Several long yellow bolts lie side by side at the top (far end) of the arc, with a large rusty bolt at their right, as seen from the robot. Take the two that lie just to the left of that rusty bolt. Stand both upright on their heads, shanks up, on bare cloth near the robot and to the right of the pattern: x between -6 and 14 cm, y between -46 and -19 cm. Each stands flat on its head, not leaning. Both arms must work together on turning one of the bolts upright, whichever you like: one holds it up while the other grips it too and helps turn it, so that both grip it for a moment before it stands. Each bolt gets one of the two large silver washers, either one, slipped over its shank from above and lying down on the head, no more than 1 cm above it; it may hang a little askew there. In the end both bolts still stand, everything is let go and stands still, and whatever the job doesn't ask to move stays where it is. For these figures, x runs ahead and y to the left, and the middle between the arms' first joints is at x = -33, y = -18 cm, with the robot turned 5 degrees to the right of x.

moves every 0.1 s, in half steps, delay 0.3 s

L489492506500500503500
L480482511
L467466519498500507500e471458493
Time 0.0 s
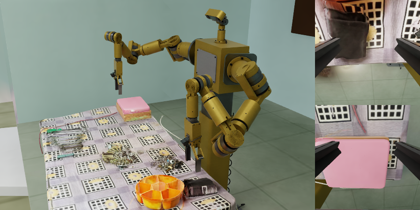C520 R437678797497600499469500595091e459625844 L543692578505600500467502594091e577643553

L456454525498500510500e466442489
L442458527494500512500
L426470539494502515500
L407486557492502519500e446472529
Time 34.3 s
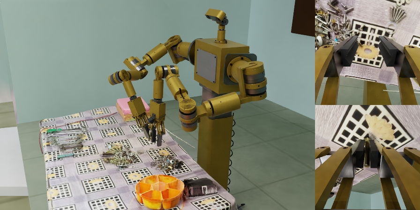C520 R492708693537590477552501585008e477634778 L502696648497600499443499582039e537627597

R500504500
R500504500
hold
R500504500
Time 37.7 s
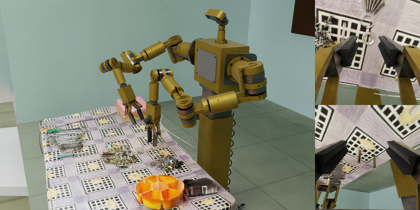C520 R475693712538590477551500586075e467628790 L496706664497600499444499583039e535628612

R492498506 L502506499
R499498498
hold
hold
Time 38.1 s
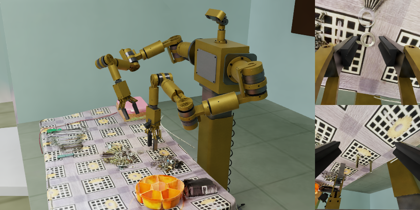C520 R468691719537590477552500585089e464626796 L497711665497600499444499583039e536631612

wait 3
L497502497
L497504497
L499506498
L502508499
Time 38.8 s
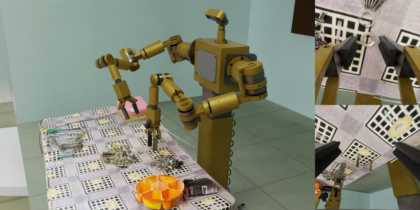C520 R468691719537590477552500586089e464626796 L497711665497600499444499583039e536631612

L502506499
L500506500
L500508500
L500508500
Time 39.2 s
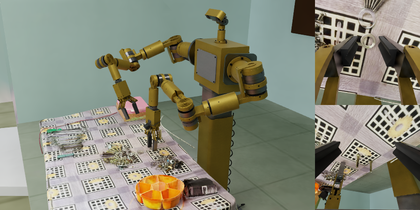C520 R468690719537590477552500586089e464626796 L496712664497600499444500583039e536632612

L500504500
hold
hold
L500500500
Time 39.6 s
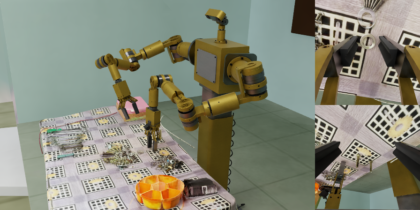C520 R468690719537590477552500586089e464626796 L496713665497600499444499583040e536632612

hold
hold
hold
L502500499
hold
hold
hold
L500498500
L500496500
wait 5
L500498500
L500496500
L500498500500500500460
L500500500500500500460
L498500501500500500473
L500498500500500500477
L500498500500500500477
